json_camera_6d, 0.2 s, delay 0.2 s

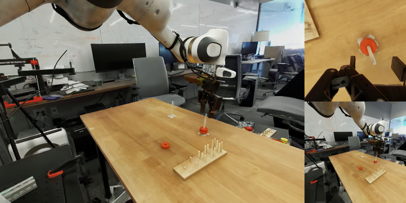R 246 56 681, -4 96 28, -24 -28 93, 59. Camera 371, -6 -95 -30
{"arm": {"position": [0.246, 0.056, 0.681], "rotation": [-0.969, 0.032, -0.244, -0.243, -0.278, 0.929], "gripper": 0.059}}

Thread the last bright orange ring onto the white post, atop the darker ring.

{"arm": {"position": [0.175, 0.064, 0.649], "rotation": [-0.970, 0.061, -0.234, -0.242, -0.281, 0.929], "gripper": 0.084}}
